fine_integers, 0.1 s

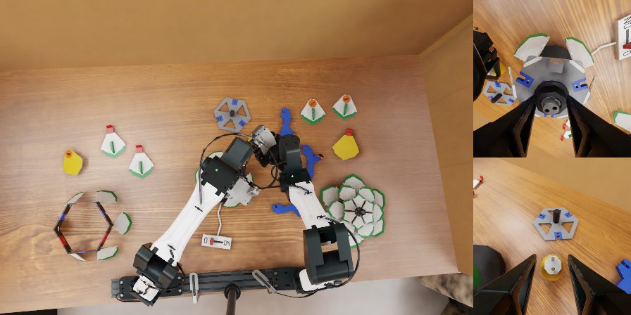R 462 -109 62, 62 53 -58, 65 -76 0, 46. L 330 -3 146, 2 0 -100, -81 59 -1, 44. Camera 271 -28 1115, 12 -2 -99, -4 -100 1
46246,-10905,6247,-23872,-8832,-12241,4575,33006,-258,14586,-14239,27828,-103,4390

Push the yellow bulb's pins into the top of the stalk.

46272,-10915,6234,-23871,-8803,-12245,4091,33004,-250,14596,-14240,27829,-105,4076
